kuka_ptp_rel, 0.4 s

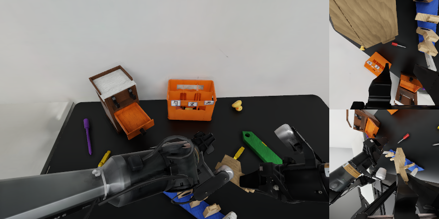R joints 23 48 -33 38 53 16, 148 -120 248, 24 66 -71, -11 -71 -69, 13. L joints -64 94 -63 36 41 61, 247 -17 196, 53 -19 -83, -37 83 -43, 63. Camera 27 36 628, 65 3 -76, -1 -100 -4

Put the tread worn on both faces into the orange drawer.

R: PTP_REL {A1 -0.52, A2 1.36, A3 -0.15, A4 -2.82, A5 0.66, A6 9.01}
R: GRIP(7.2)
L: PTP_REL {A1 -3.41, A2 2.68, A3 -2.49, A4 -4.73, A5 7.40, A6 3.91}
L: GRIP(63.4)
